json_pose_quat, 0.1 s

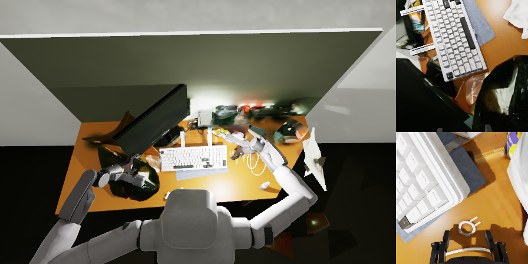R 464 -252 41, 17 31 -93, 87 -49 0, 58. L 341 318 233, 52 -31 -80, -77 24 -59, 70. Camera -8 0 1258, 46 -1 -89, -1 -100 1
{"right": {"position": [0.464, -0.252, 0.041], "rotation": [0.091, -0.848, -0.497, -0.156], "gripper": 0.058}, "left": {"position": [0.341, 0.318, 0.233], "rotation": [0.130, -0.543, 0.778, -0.290], "gripper": 0.070}}

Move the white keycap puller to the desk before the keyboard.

{"right": {"position": [0.466, -0.252, 0.039], "rotation": [0.091, -0.849, -0.497, -0.156]}}
